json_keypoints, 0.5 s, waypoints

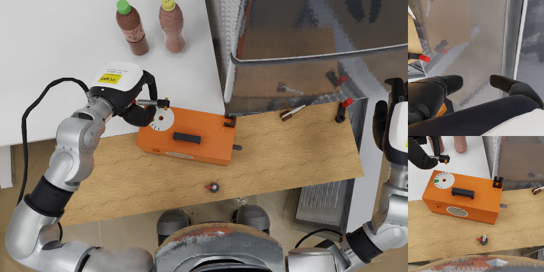R 318 -363 282, 80 -5 -60, 60 1 80, 38, tips -19 96 190, -19 148 198, -18 100 111, -38 101 108, -57 106 101. L 349 127 198, -8 -50 -86, 99 -14 -1, 12, tips 10 107 186, 11 135 192, 12 102 112, 31 108 109, 50 113 101. Camera 117 22 891, 21 -1 -98, -5 -100 0
{"right": {"points": [222.1, -357.1, 353.5, 300.6, -362.9, 258.3, 335.4, -362.1, 304.7], "thumb": [-18.6, 95.5, 190.2], "index": [-19.4, 147.5, 197.6], "middle": [-18.2, 100.4, 110.6], "ring": [-37.6, 101.2, 107.5], "little": [-56.7, 105.7, 101.2]}, "left": {"points": [358.0, 186.7, 301.7, 364.9, 124.7, 197.9, 332.9, 129.1, 198.2], "thumb": [9.7, 106.9, 186.2], "index": [11.5, 135.3, 191.5], "middle": [12.4, 102.3, 112.4], "ring": [31.4, 108.0, 109.3], "little": [49.5, 113.3, 101.3]}}

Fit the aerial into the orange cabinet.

{"right": {"points": [222.1, -357.1, 353.3, 300.1, -362.8, 257.4, 336.0, -361.9, 305.2], "thumb": [-18.6, 95.9, 190.1], "index": [-19.4, 146.7, 197.4], "middle": [-18.3, 100.3, 110.8], "ring": [-37.6, 101.3, 107.4], "little": [-56.8, 105.6, 101.4]}, "left": {"points": [349.3, 74.5, 342.0, 351.5, 15.0, 237.0, 327.2, 20.9, 236.2], "thumb": [9.7, 106.7, 186.2], "middle": [12.3, 102.3, 112.3], "ring": [31.4, 108.0, 109.2]}}
